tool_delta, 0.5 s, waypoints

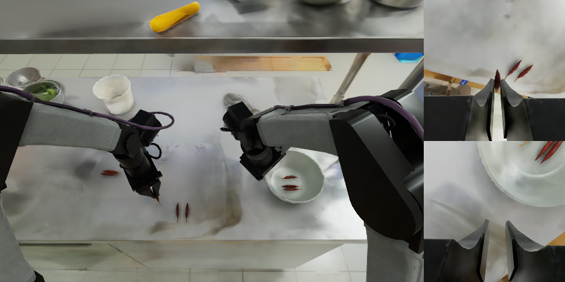R 124 600 317, 33 91 26, 61 1 -79, 20. L -168 622 266, 4 100 5, 86 -6 50, 8. Camera 700, -1 82 58, 100 1 0

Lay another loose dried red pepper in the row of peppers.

R594558573473503558501 L459520546504497560498
